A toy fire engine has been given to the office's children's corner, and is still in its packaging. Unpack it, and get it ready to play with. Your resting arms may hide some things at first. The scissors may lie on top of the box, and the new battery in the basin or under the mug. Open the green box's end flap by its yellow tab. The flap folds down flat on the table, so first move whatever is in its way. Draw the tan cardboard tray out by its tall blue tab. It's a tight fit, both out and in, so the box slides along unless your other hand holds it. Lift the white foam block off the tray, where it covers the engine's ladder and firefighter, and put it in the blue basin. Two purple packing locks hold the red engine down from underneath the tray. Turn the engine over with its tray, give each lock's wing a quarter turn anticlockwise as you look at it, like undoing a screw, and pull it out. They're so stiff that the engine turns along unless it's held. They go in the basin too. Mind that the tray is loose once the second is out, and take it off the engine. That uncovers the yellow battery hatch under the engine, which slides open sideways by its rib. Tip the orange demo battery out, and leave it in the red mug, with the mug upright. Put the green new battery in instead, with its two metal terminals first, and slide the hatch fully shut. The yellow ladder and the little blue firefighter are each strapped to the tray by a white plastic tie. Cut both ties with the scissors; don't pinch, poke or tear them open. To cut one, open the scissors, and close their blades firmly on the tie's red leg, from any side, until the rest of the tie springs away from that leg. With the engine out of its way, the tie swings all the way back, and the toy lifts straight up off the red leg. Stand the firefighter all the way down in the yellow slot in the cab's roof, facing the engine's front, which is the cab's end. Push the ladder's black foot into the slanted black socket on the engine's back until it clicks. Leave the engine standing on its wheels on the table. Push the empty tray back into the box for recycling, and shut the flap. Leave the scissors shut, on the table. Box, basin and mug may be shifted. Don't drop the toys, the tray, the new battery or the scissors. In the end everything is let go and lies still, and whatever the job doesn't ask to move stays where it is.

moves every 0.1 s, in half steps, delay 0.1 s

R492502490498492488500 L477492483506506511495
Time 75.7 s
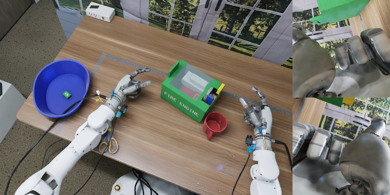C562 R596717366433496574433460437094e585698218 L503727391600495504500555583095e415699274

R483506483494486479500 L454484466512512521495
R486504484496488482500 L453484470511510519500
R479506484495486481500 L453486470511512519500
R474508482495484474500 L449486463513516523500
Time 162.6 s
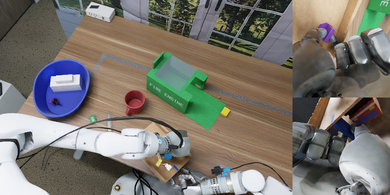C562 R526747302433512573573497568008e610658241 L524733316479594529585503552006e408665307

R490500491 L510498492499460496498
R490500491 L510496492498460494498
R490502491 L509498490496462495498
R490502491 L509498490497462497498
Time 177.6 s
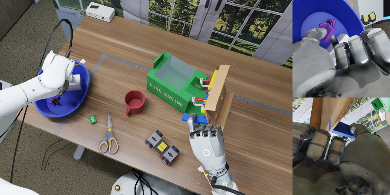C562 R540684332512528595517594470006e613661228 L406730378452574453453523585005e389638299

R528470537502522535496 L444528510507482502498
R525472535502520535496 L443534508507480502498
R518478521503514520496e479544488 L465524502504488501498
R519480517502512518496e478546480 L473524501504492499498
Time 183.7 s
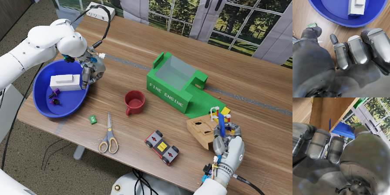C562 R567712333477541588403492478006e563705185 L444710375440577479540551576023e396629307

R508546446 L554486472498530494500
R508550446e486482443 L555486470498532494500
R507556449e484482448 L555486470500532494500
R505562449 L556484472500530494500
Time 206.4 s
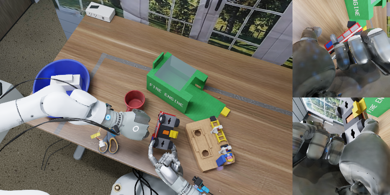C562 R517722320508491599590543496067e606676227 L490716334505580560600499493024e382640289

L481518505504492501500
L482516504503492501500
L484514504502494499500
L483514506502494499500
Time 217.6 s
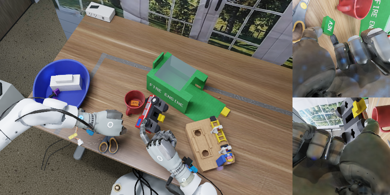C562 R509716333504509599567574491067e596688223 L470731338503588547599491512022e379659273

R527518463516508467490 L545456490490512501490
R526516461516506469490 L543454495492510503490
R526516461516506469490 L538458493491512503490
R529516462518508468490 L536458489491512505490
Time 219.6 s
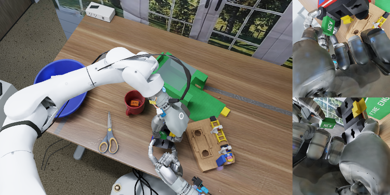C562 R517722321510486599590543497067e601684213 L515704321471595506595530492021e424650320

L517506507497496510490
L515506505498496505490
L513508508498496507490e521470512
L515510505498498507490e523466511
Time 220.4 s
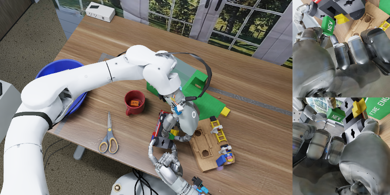C562 R517722321510486599590543497067e601684213 L521708322462592500592538494021e435644324

L508502506e513472506
L500500506
L498500505
hold
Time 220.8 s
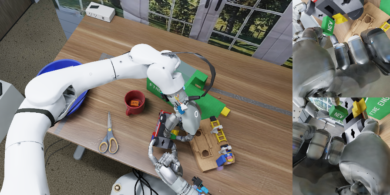C562 R517722321510486599590543497067e601684213 L522709322460592499592540494021e436641325

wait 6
L496504508501492496490
L490508514500486489490
L488512513499492492490
L491514505
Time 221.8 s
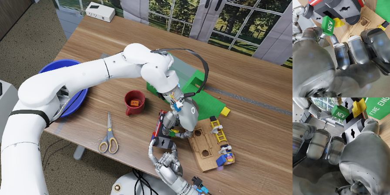C562 R517722321510486599590543497067e601684213 L521710325465594498594535500021e433642324

L496514506
L496514508
L498510505
L496510508
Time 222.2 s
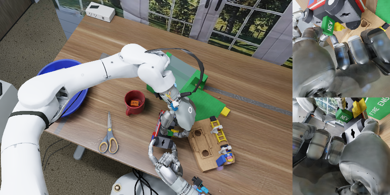C562 R517721321510486599590543497067e601684213 L520712326465594498594535499021e432643324

L494512508
L494514508
L496510506
L499504503
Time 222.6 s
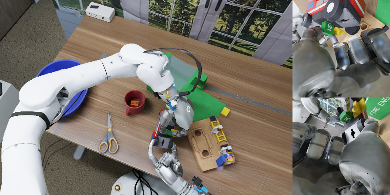C562 R517721321510486599590543497067e601684213 L519714328465594498594535499021e433644324

hold
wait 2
L500502500501498502514
L500502500500500500510
L500500500500500500507
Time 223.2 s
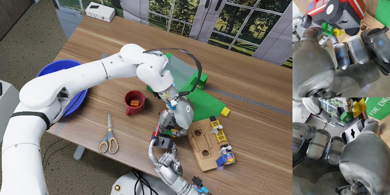C562 R517721321510486599590543497067e601684213 L519714328465594498594535500025e433644324

hold
hold
hold
L508496493504502501500
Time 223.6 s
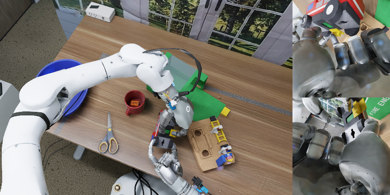C562 R517721321510486599590543497067e601684213 L519714328465594498594535500025e433644324

L514492486507506502500
L521496486516512503500
L521504494520514503500
L521504493518514502500
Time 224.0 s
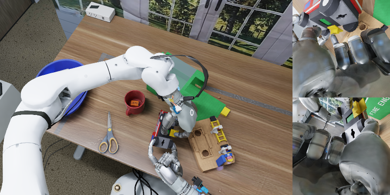C562 R517721321510486599590543497067e601684213 L522714327463592509593538498025e435643324

L513500495511508500500
L511500496508508499500
L511504500511508500500
L516504496513510502500
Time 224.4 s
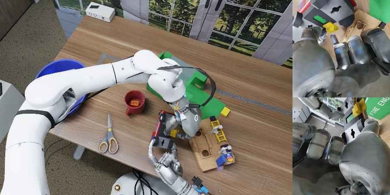C562 R517721321510486599590543497067e601684213 L524716327463591518592539496025e437643325

L515504495513510502500
L511502494511508500500
L505500496504504501500
hold
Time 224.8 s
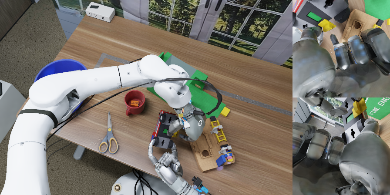C562 R517721321510486599590543497067e601684213 L526716326463589526592540494025e439643325

hold
hold
hold
L489508510
L477518519497502499500
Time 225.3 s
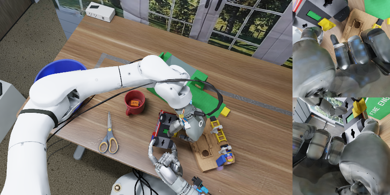C562 R517721321510486599590543497067e601684213 L526716327463589526592539493025e438643325

L462508518
L455492510
L455482504
L456478501
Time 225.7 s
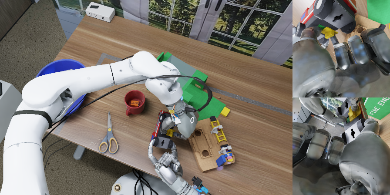C562 R517721321510486599590543497067e601684213 L518716329463590525592539493025e434643324

L470484500
L481490500
R507504502 L499496498
R508506504 L513496495
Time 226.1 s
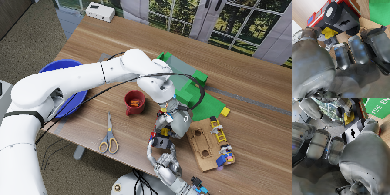C562 R516720320509485599590544499067e601684213 L515714329464590525592539493026e430641324

R510506503 L515498495
R505504502 L515482484
R499500498 L515468476
L512474481
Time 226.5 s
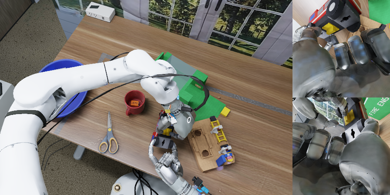C562 R517722321510486599590543497067e602684213 L518711326463590525592539493026e431641324

L506490494
hold
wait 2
R498494501493500515490 L512488510496498484500
R500488500486500531490 L525476523494496470500
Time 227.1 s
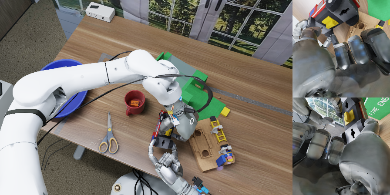C562 R518722321511489599588547495067e601684213 L520709326468591525593535492026e429640324

R495486498483500536490 L518470534491494463500
R492486496483500536490 L512472534491492463500
R494486494483500536490 L503472531489492464500
R494484496483498536490 L497472529489494464500
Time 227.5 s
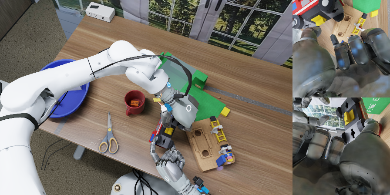C562 R518719321513505599573567487067e601685213 L524702331492598518599509495026e422643321

R494484496483498536490 L489474527487494464500
R494482496485500535490 L483476525485494465500
R495482498485500535490 L476480523485492465500
R494484496485498535490 L471480521485492465500
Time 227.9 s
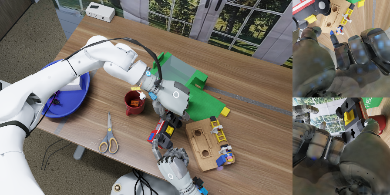C562 R519717321511521597553581477067e601685212 L522696336518598509598482498026e413648317

R494482496485498535490 L466484517483492466500
R494482496483500536490 L462486514482490466500
R494480496483500536490 L457494509480488469509
R494480496486498537490 L453498506480488469509
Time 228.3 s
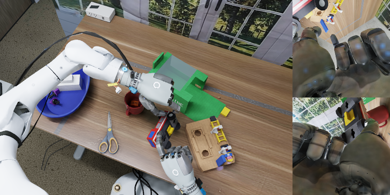C562 R519714321504535594531589465067e601685211 L516691339542591500590458507030e405654310

R495482498485498535490 L451504500481486471511
R497480497485500535490 L450508497479484471508e452512456
R495476498485500535490 L450516490480482473511e448506451
R495478498485500535490 L451524482479482476509
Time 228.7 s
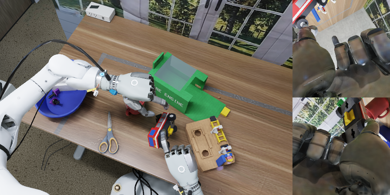C562 R519712321494547588507588454067e602684210 L507690339562578494577441523044e396657301

R496478499486500537490 L457534475477480478511
R497478497486498537490 L461536474478476480509
R497476497485498535490 L466542470479472484512
R497476499486500533490 L472544470481474488509
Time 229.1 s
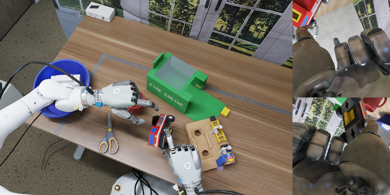C562 R519710320481555582485581443067e602683208 L499695337575567497561434544059e388658291

R496478499493500522490e498502488 L484534472487484492500e478512457
R496482499494500519490 L492530477490484495508e481514460
R500486500491500522490 L497524486489480493508
R500484500493500522490 L496526482490482495500
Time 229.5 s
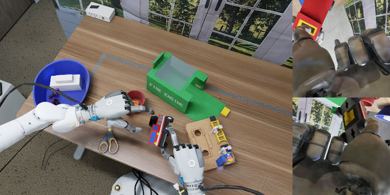C562 R519708320472557577472572437067e603682206 L497701334578562502550435557068e383659283

R498484501497500514490 L496520484493490498500
R496488499496498512490 L500514487493490498500e491512474
R497488499495498515490 L504512494493486498500e491516469
R500486500497500514490 L506514494493486498500
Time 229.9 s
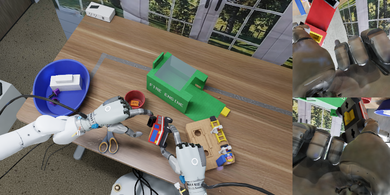C562 R519707320466558575465566433067e603682205 L497704333579561507543437565069e381659279

R498486501497500514490 L506516492493486498500
R497488499495500515490 L506514492495486498500
R497488499499500509490 L505510490496494499500e496514476
R497490499 L502502493e498514484
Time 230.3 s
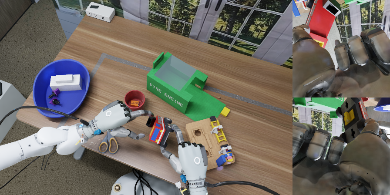C562 R519706320462557573459560432067e603681204 L499707332578561511537439570069e380661275

R498494501
R498494501
R498496501 L497504499
R498496501 L499504498
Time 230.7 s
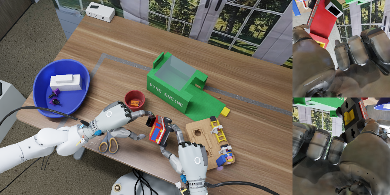C562 R519705320462557573459561432067e603681204 L498706332579561511537439570069e380662273

R498496501
R498496501
R498496501
R498496501
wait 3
L513510502
L525518504
L525518506501502497500
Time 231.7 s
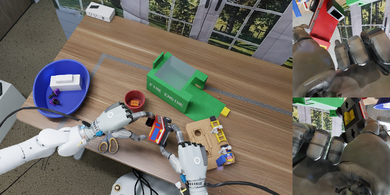C562 R519705320462556573459561432067e603681204 L501709332578561511537440571069e381666273

L517510507e517546488
L515508507e514538486
L512504509
L511508507
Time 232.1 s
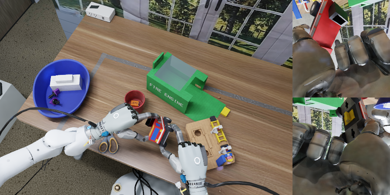C562 R519705320462556573459561432067e603681204 L504711332579561510537439570069e384673271

L512506504
L512506504
L512506504
L508504504
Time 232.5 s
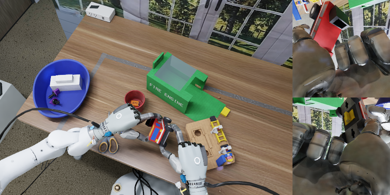C562 R519705320462556573459561432067e603681204 L506713333579560510537439570069e385675271

L503500501500500500460
L501500502500500500460
L501500502500500500460
L501500502500500500460
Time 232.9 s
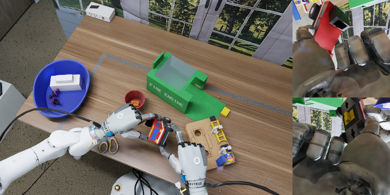C562 R519705320462556573459561432067e603681204 L507713333579560510537439570052e386676271

L501502502500500500460
L499502503
L498500501
hold
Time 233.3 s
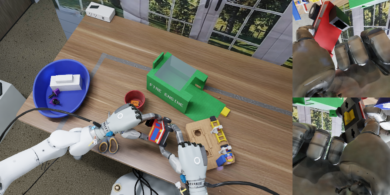C562 R519705320462556573459561432067e603681204 L507713333579560510537439570052e386676271

hold
R500500500500500500518
R500500500500500500518
R500500500500500500515
R499504498
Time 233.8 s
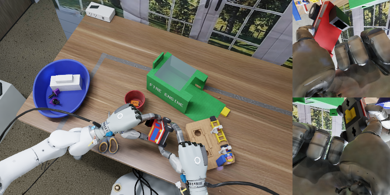C562 R519704321462556574459561433079e604681204 L507713333579560510537439570052e386676271

R499504498
R499504498
R499506498
R508492482 L489490500
R517476464 L478480497
R517476464500490494500 L478480497510510511490
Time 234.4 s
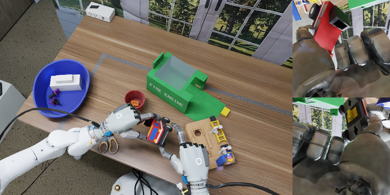C562 R521702317462556574459561432079e606677202 L504712333579561510537439570052e385674272

R511484473501480485500 L484488497518520519490
R514492486503474478491 L491490503523524522490
R514494493505470477491 L491494512525524521490
R521504499506470475491 L497502514525524521490e516502528
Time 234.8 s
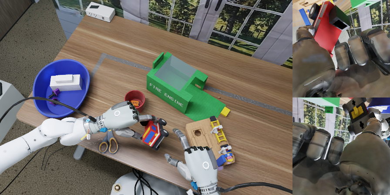C562 R523700313456560567480566428073e612664199 L502711332570571507556438554052e384668277

R528510501505472473495 L501506515525522521490e521510529
R530516502505472473492 L506506517524520519490
R534518505505472473494 L509508518524522519490
R540522505505472473492 L514514514524524519490
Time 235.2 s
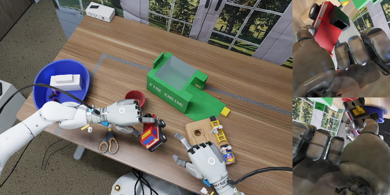C562 R527702312454566559508570429060e616654200 L502715333560580509574441533052e388669283

R544522505505472473494 L518516515525522517490
R549524506503474471492 L520516514525522517490
R549524506503474471494 L521518512525524517490
R551522505505472473491 L522518509525524517490
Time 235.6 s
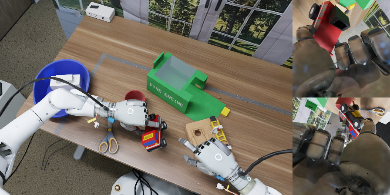C562 R534707311456574552536567435047e617651203 L505721335550585515585449510052e394670291

R552520503505474473493e501508525 L522518509525524517490
R554518502505474473491e500508523 L522520507525524517490
R553516500503474473494 L523520505522524515490
R552514498503474473492 L522518501522526515490
